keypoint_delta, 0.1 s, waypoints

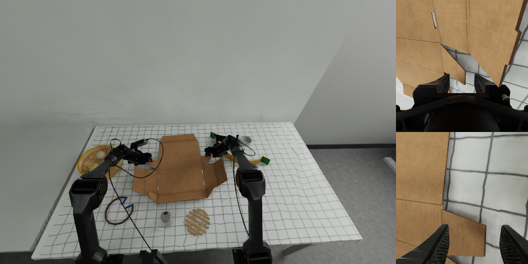R 90 866 622, -44 87 25, 90 40 18, 45. L -283 868 575, 36 87 34, -91 40 -6, 43. Camera 910, 1 73 68, 100 -2 0

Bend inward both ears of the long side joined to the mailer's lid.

R491510499505504498496500497 L513507500495503498503501498
